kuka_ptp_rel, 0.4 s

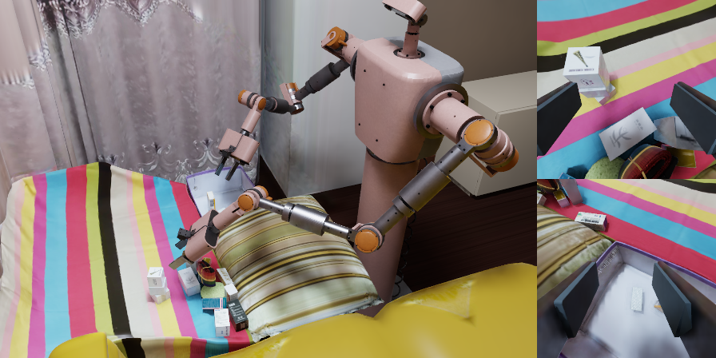R joints 123 -57 -115 -104 45 72 3, 521 -264 132, 61 35 -71, 50 -87 0, 45. L joints -132 -94 140 -62 -8 52 -29, 758 97 129, 66 -28 -70, -39 -92 0, 77. Camera 863 1184 1122, -28 -78 -56, -94 33 0

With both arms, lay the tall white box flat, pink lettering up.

R: GRIP(45.1)
L: PTP_REL {A1 -0.47, A2 -1.64, A3 5.37, A4 -5.24, A5 -7.56, A6 14.61, A7 0.59}
L: GRIP(77.7)
